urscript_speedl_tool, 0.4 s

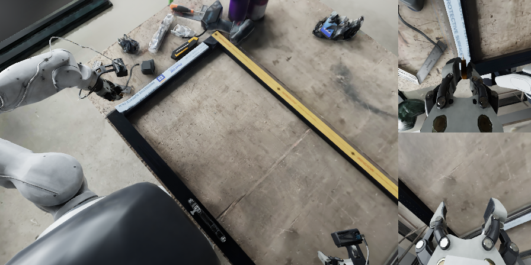R 428 805 -144, -6 92 38, 99 0 15, 90. L -327 833 419, 35 93 9, 49 -10 -87, 13. Camera 945, 0 95 30, 100 0 0

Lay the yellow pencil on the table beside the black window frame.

speedl(in_tool([0.000, 0.000, 0.000, 0.00, 0.00, 0.00]), a=5) # right
rq_move(63) # right
speedl(in_tool([-0.099, -0.102, 0.023, 0.02, 0.00, -0.10]), a=5) # left
rq_move(255) # left
